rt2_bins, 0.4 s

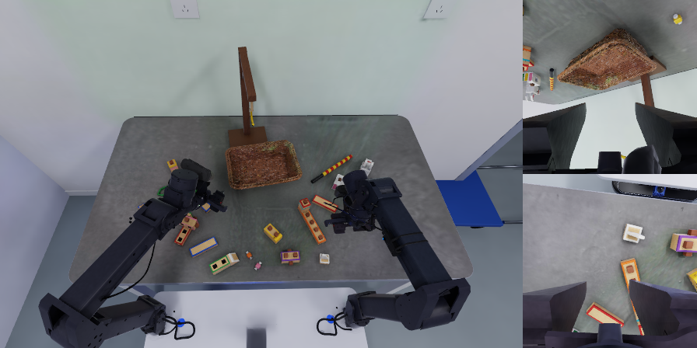R 224 -283 163, 2 2 -100, -10 100 2, 46. L 340 117 233, 66 -40 -63, 56 83 6, 50. Camera -92 -8 955, 56 -2 -83, -3 -100 1

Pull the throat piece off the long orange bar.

0 119 119 132 128 127 118 122 141 95 122 135 138 109 112
